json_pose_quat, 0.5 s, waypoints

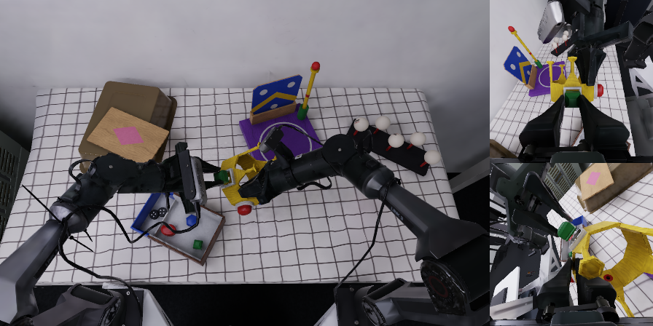R 229 -11 200, -8 78 -61, 75 -36 -56, 5. L 248 53 228, 23 -78 -58, -97 -19 -13, 25. Camera 0 3 850, 41 -2 -91, -1 -100 1
{"right": {"position": [0.229, -0.011, 0.200], "rotation": [0.414, -0.811, -0.387, -0.145], "gripper": 0.005}, "left": {"position": [0.248, 0.053, 0.228], "rotation": [0.241, 0.667, -0.590, 0.386], "gripper": 0.025}}

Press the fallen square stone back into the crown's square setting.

{"right": {"gripper": 0.000}, "left": {"position": [0.249, 0.051, 0.224], "rotation": [0.243, 0.666, -0.591, 0.385], "gripper": 0.009}}
